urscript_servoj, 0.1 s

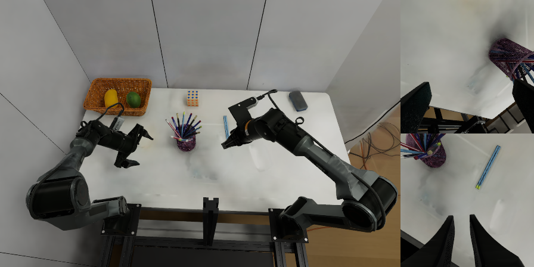R joints 44 69 -59 -4 56 8, 230 -105 232, 37 27 -89, 57 -82 -1, 19. L joints 10 72 -36 -34 55 -29, 221 232 137, 21 -44 -87, 77 -47 43, 100. Camera -191 -8 916, 53 3 -85, 3 -100 -1
servoj([0.7763, 1.2109, -1.0347, -0.0622, 0.9850, 0.1444]) # right
rq_move(207) # right
servoj([0.1806, 1.2514, -0.6275, -0.5891, 0.9615, -0.5087]) # left
rq_move(0) # left

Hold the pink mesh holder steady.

servoj([0.9016, 1.4763, -1.2608, -0.0559, 0.9909, 0.1301]) # right
rq_move(209) # right
servoj([0.1970, 1.5567, -0.7161, -0.8388, 0.9664, -0.5863]) # left
